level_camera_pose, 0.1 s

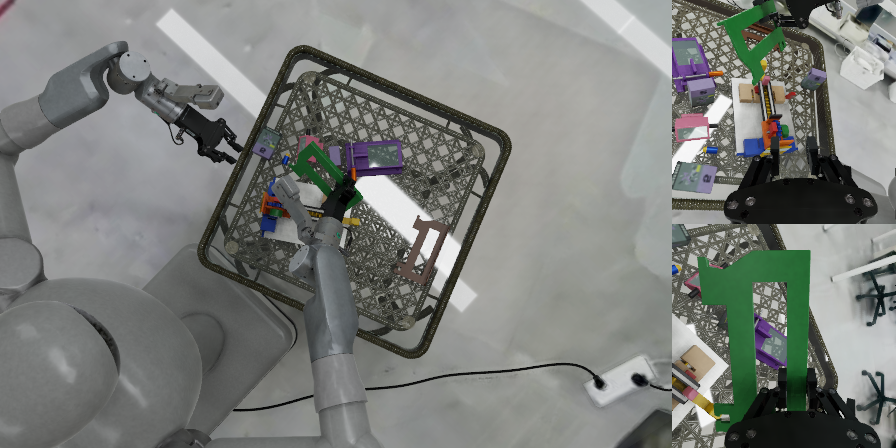R 14 1244 213, 20 63 75, 63 -67 39, 18. L -220 1213 275, 71 51 -49, -34 -36 -87, 26. Camera 1491, 0 99 10, 100 0 0
R504811303520563575563433539018 L445803319571551451466464413026

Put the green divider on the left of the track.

R501809303519561577558430541000 L450799319570550449466460415026
